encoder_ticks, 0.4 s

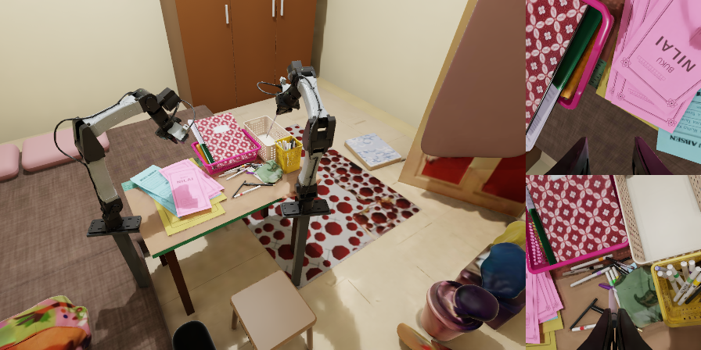R joints 5 80 104 -85 -21 4, 277 -317 326, 42 39 -82, 19 -92 -35, 5. L joints -53 93 102 -76 -6 78, 234 125 252, 32 -24 -92, -70 59 -40, 29. Camera -866 -114 951, 76 -9 -65, -12 -99 0
2108,2956,3229,1080,1813,2097,5,1450,3105,3210,1182,1975,2941,29

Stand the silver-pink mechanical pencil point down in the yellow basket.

1944,2854,3128,1121,1931,2009,1,1496,3084,3190,1195,1999,2869,30
